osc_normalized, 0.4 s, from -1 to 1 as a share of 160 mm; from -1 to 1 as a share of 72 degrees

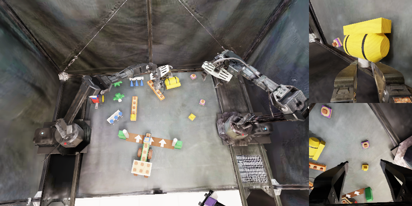R 213 -315 196, 0 1 -100, -63 -77 -1, 64. L 363 -118 47, 12 -67 -74, 5 74 -67, 24. Camera -276 10 1033, 42 -2 -91, -5 -100 0

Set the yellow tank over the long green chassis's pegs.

[0.000, 0.000, 0.000, 0.000, 0.000, 0.000, -1.00, -0.395, 0.073, 0.144, 0.124, 0.045, 0.113, 1.00]
